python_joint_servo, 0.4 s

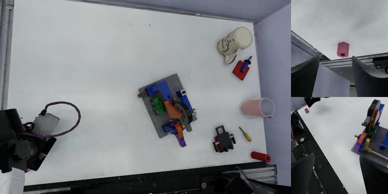R joints 37 25 59 -47 -21 4, 93 -156 322, 51 84 -21, 83 -54 -15, 76. L joints 22 85 55 -60 -9 50, 182 438 64, -4 14 -99, -47 -87 -10, 55. Camera 297 199 700, 12 -23 -97, -2 -97 23
right.servo_j([0.647, 0.429, 1.029, -0.828, -0.370, 0.071])
right.gripper.move(0.076)
left.servo_j([0.384, 1.481, 0.962, -1.044, -0.152, 0.876])
left.gripper.move(0.055)

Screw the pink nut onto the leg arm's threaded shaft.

right.servo_j([0.641, 0.429, 1.021, -0.825, -0.371, 0.073])
left.servo_j([0.417, 1.523, 0.972, -1.153, -0.192, 0.945])
left.gripper.move(0.056)
